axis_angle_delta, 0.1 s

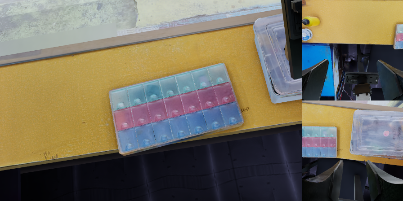R 258 -194 218, 70 8 -71, 11 -99 0, 42. L 280 303 316, 49 3 -87, 1 -100 -3, 87. Camera 3 -7 712, 39 5 -92, -13 -99 -10

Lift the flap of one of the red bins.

right position: 1.2 2.3 -1.4; rotation: 0.12 -0.98 -0.18 12.3; gripper: 3.2
